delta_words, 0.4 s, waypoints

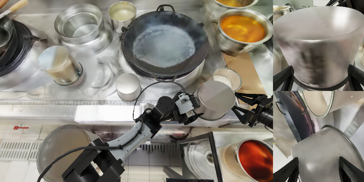R 369 498 178, -47 49 74, 7 85 -51, 61. L 224 536 176, 95 17 28, 28 -1 -96, 80. Camera 709, -4 91 42, 100 5 0

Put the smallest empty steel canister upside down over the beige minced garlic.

R left 34 up 37 away 12 tipaway 4 ccw 6 tipleft 7 open 1 L right 21 up 73 near 21 tipaway 4 cw 3 tipright 6 close 2
